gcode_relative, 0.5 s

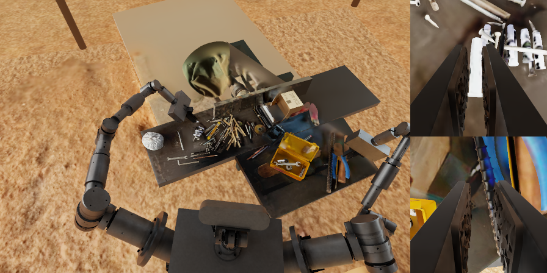R 485 -556 142, 11 24 -96, -39 -88 -27, 12. L 668 204 60, -6 -60 -79, -99 13 -2, 8. Camera -171 41 1240, 53 6 -85, 11 -99 0

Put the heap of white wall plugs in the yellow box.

T2 G91 G1 X1.1 Y-0.1 Z28.1 A0.0 B0.0 C0.0 S0.9
